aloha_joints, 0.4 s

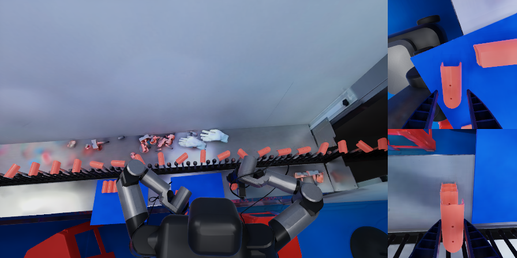R joints -63 -72 61 -124 102 -80 -28, 304 -203 115, 0 3 -100, -10 99 3, 30. L joints -88 47 -104 -142 -116 -67 76, 138 108 57, -6 2 -100, 97 -25 -7, 41. Camera 58 26 1291, 45 2 -89, 2 -100 -1
[-1.535, 0.823, -1.820, -2.480, -2.019, -1.173, 1.322, 0.40, -1.091, -1.260, 1.066, -2.172, 1.786, -1.402, -0.493, 0.30]

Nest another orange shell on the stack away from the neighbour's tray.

[-1.479, 0.829, -1.803, -2.468, -2.047, -1.199, 1.342, 0.41, -1.141, -1.271, 1.153, -2.163, 1.796, -1.355, -0.485, 0.19]
